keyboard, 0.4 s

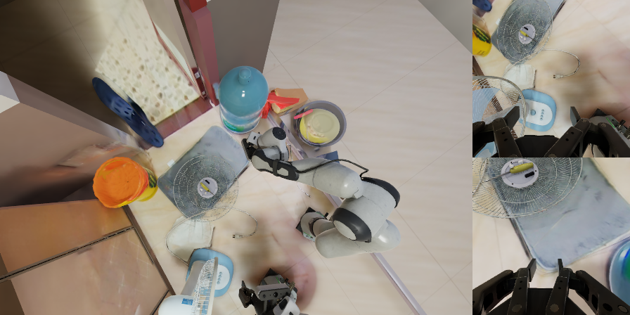R 75 1072 203, -35 93 -9, -32 -3 95, 42. L 71 804 -391, -27 95 18, 96 28 -6, 87. Camera 1191, 0 99 17, 100 0 0

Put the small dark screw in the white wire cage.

R> d40 w28 k1 e4 j3
